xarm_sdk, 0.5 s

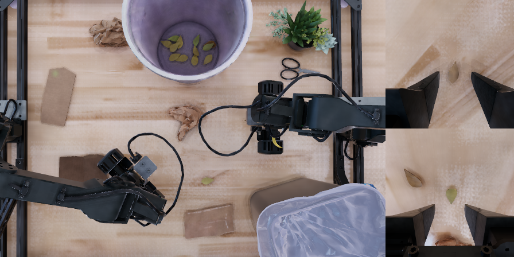R 27 -199 37, 0 35 -94, -100 2 0, 43. L -122 114 28, 10 -9 -99, -72 -70 -1, 43. Camera -12 -25 856, 2 -1 -100, -1 -100 1
right.set_servo_cartesian([27.2, -199.0, 37.3, 179.9, 20.2, -91.1])
right.set_gripper_position(460)
left.set_servo_cartesian([-122.0, 113.7, 27.7, -179.7, -7.7, -45.9])
left.set_gripper_position(459)

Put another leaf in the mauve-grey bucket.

right.set_servo_cartesian([26.5, -199.8, 14.8, 180.1, 19.9, -91.0])
right.set_gripper_position(462)
left.set_servo_cartesian([-121.9, 115.0, 13.9, -179.6, -7.5, -46.0])
left.set_gripper_position(471)
